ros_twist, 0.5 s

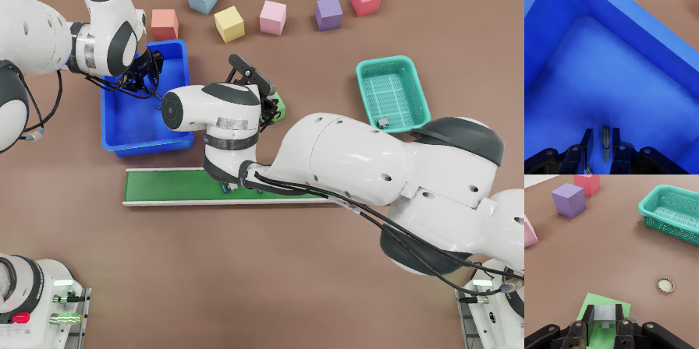R 454 0 88, 47 -51 -72, -73 -69 1, 23. L 530 320 34, 0 0 -100, 70 -71 0, 22. Camera -86 0 1038, 34 2 -94, 0 -100 -2

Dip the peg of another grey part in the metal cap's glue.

right_twist: {linear: {x: -0.002, y: 0.000, z: -0.002}, angular: {x: 0.01, y: -0.01, z: 0.00}}
right_gripper: {position: 0.000}
left_twist: {linear: {x: 0.000, y: 0.000, z: 0.000}, angular: {x: 0.00, y: 0.00, z: 0.00}}
left_gripper: {position: 0.022}
